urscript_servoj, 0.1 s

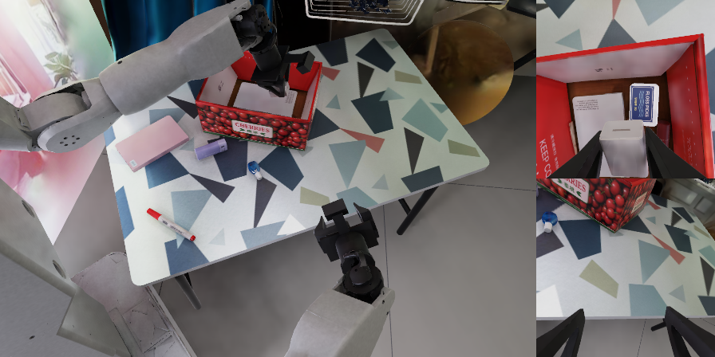R joints -8 -34 20 86 -1 2 45, 612 -178 102, 49 75 -44, 87 -37 33, 73. L joints 30 9 -13 -75 -61 44 81, 720 156 147, 29 -20 -93, -82 -56 -13, 37. Camera 261 -376 869, 32 41 -86, 79 -61 0
servoj([-0.1418, -0.5926, 0.3468, 1.5026, -0.0206, 0.0419, 0.7843]) # right
rq_move(50) # right
servoj([0.5167, 0.1651, -0.2353, -1.3146, -1.0606, 0.7606, 1.4100]) # left
rq_move(150) # left

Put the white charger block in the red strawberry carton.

rq_move(48) # right
servoj([0.4686, 0.1826, -0.2040, -1.3458, -1.0356, 0.7567, 1.4252]) # left
rq_move(195) # left
